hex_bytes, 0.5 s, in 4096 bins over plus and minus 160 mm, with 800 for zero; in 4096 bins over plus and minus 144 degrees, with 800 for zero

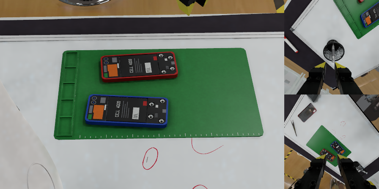R 84 550 708, -10 99 10, -73 0 -68, 31. L -323 662 740, -21 95 -22, 76 1 -65, 24. Camera 846, 0 73 68, 100 0 0

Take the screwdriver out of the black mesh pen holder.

800800800800800800A70927894AAA80D80381BBC3
